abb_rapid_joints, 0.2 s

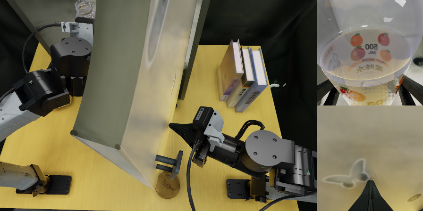R joints 78 59 71 -23 15 3, 112 -75 415, 44 88 -19, 89 -45 0, 0. L joints -50 90 97 -30 -46 -14, 369 147 409, 96 -3 -27, -4 -100 -4, 80. Camera -29 -41 855, 41 1 -91, 2 -100 0
T_ROB_R: MoveAbsJ [77.9,58.6,70.6,-23.5,14.5,2.6], vmax, fine, tool0;
T_ROB_R: g_MoveTo 0.0;
T_ROB_L: MoveAbsJ [-49.9,90.0,97.4,-30.0,-45.9,-14.3], vmax, fine, tool0;
T_ROB_L: g_MoveTo 79.9;

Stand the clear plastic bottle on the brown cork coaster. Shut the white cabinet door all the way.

T_ROB_R: MoveAbsJ [76.9,59.3,72.6,-22.3,13.1,2.1], vmax, fine, tool0;
T_ROB_L: MoveAbsJ [-49.7,91.1,98.9,-30.9,-44.8,-15.3], vmax, fine, tool0;
T_ROB_L: g_MoveTo 71.6;
